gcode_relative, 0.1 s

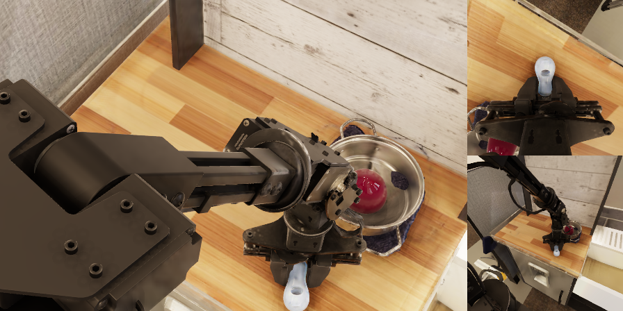R 250 -54 20, -1 0 -100, -45 89 1, 16. Camera 9 -140 599, 45 29 -85, 53 -85 0

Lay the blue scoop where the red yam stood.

G91 G1 X0.5 Y0.2 Z0.7 A0.1 B-0.1 C-0.1 S0.4
